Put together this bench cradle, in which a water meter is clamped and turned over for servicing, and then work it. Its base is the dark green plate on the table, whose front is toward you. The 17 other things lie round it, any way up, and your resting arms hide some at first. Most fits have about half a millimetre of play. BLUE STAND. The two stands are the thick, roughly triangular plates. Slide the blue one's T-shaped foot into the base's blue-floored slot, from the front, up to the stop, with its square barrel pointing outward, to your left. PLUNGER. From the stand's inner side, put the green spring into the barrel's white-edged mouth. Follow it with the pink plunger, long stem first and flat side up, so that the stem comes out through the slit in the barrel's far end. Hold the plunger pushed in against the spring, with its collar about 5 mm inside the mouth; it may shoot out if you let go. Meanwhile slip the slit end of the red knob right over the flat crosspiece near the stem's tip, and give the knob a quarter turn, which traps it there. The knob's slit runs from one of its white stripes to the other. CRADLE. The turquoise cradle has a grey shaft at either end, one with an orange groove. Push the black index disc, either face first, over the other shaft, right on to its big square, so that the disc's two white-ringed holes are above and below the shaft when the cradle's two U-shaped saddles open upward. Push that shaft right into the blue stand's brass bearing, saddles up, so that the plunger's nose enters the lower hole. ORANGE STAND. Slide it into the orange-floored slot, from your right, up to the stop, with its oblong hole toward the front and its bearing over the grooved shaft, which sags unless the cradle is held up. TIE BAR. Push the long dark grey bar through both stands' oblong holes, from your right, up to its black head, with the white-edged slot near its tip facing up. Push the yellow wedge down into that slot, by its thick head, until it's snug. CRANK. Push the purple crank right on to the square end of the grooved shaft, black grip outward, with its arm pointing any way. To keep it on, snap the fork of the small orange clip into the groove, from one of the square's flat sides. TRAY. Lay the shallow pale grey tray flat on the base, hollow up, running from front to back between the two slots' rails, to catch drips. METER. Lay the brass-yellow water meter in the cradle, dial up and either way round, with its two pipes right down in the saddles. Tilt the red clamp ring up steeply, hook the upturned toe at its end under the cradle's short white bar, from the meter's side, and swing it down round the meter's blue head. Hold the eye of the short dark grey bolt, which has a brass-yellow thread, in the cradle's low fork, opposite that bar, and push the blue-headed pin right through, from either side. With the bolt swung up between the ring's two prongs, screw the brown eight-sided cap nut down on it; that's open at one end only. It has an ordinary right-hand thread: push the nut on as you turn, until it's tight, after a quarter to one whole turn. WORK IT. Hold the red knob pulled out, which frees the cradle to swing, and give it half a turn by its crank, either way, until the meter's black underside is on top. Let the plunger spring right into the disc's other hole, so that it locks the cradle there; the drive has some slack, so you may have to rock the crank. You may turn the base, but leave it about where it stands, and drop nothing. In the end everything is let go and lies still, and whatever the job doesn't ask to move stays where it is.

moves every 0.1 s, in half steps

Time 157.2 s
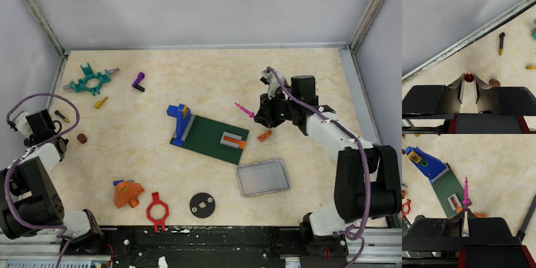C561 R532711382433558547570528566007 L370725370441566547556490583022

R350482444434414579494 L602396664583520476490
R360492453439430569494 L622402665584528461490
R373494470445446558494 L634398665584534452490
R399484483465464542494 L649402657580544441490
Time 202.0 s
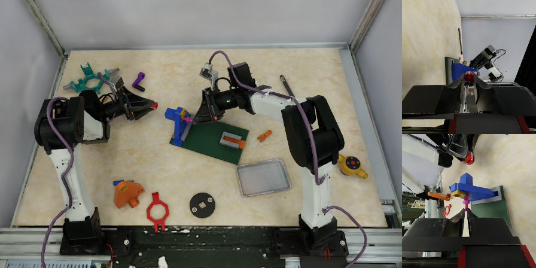C561 R486713381407537501527566570007 L454714400591502541502400500022

R526496490500496504494
R521496492
R514496492500494504494
R511498489500494504494
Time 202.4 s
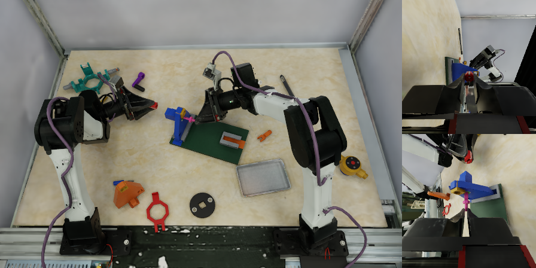C561 R487713382407536502527566570007 L454714400591502541502400500022

R511498489500494504494
R511498489500494504494
R510496492500494504494
R509496495
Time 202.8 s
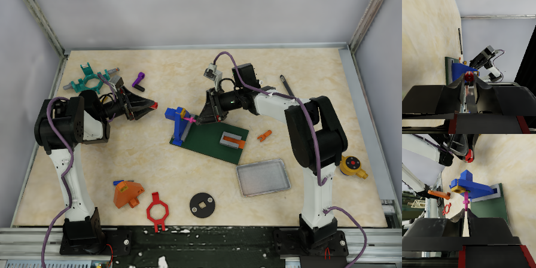C561 R488713381406535501526566571007 L454714400591502541502400500022

R504498494
R502498493
R500498494
R500498496
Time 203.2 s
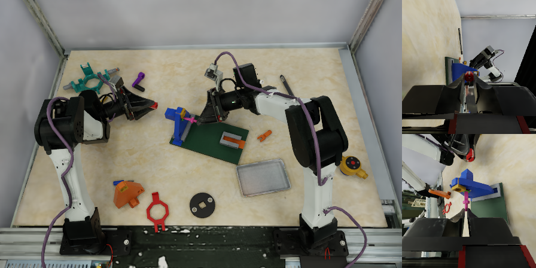C561 R489712381406535500525566571007 L454714400591502541502400500022

R499498496
hold
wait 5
R497502503497500499494
R493506505495500498494
